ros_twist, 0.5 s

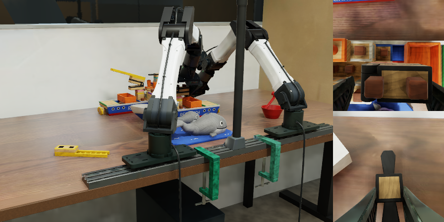R 602 -221 46, 69 6 -73, 9 -100 -1, 31. L 415 -59 107, 46 2 -89, -3 -100 -4, 85. Camera -784 651 379, 86 -46 -24, -47 -88 0

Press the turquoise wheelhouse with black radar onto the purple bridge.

right_twist: {linear: {x: 0.004, y: 0.007, z: 0.140}, angular: {x: 0.00, y: 0.01, z: 0.02}}
right_gripper: {position: 0.020}
left_twist: {linear: {x: -0.017, y: 0.005, z: 0.035}, angular: {x: -0.01, y: 0.01, z: 0.00}}
left_gripper: {position: 0.085}
